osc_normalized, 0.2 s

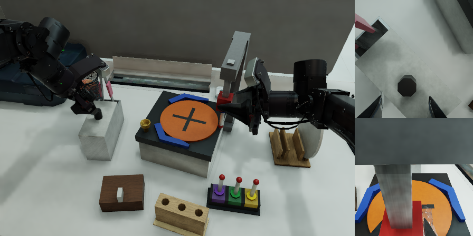R 468 -81 185, 13 96 -24, 99 -13 0, 28. L 433 248 147, 33 -26 -91, -62 -79 0, 42. Camera -26 -71 606, 70 15 -70, 20 -98 0

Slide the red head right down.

[0.000, -0.003, -0.011, 0.000, 0.000, 0.000, 1.00, 0.000, 0.000, 0.000, 0.000, 0.000, 0.000, 0.02]
